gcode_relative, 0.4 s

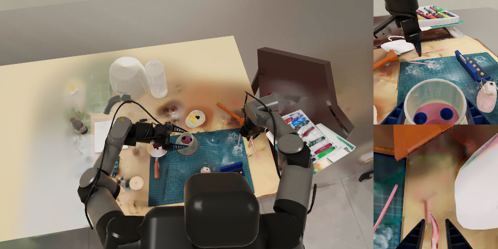R 444 -288 14, -13 -5 -99, 29 -96 1, 23. L 407 36 145, -8 -96 -25, -100 8 0, 59. Camera 19 37 1217, 39 -1 -92, -3 -100 -1

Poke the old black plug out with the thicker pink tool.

T1 G91 G1 X0.0 Y0.0 Z0.0 A0.0 B0.0 C0.0 S23.6
T2 G91 G1 X0.2 Y-0.1 Z-7.3 A0.0 B0.0 C0.0 S17.4
